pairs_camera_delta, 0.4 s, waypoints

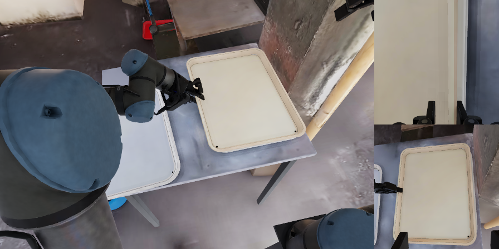R 328 -211 431, -22 12 97, 97 -11 24, 88. L 44 -97 830, 62 26 74, -75 45 48, 25. Camera 723, -7 -57 -82

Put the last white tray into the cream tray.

L: position x=-30 y=-9 z=-27 rotation rx=-0.1 ry=-0.1 rz=-0.1 grip=-1
